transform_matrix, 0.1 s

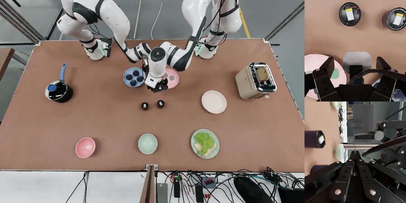R 431 42 161, 97 23 0, 0 0 100, 3. L 447 47 165, 0 0 -100, 23 -97 0, 74. Camera 822 24 940, -33 -1 -94, 0 100 -1
right matrix: -0.230 -0.001 0.973 0.431 0.973 -0.003 0.230 0.042 0.002 1.000 0.002 0.161; gripper: 0.003
left matrix: 0.974 0.226 0.000 0.447 0.226 -0.974 0.005 0.047 0.001 -0.005 -1.000 0.165; gripper: 0.074

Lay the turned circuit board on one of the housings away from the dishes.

right matrix: -0.227 0.000 0.974 0.431 0.974 -0.004 0.227 0.043 0.004 1.000 0.001 0.161; gripper: 0.000
left matrix: 0.974 0.226 0.000 0.445 0.226 -0.974 0.005 0.043 0.001 -0.005 -1.000 0.166
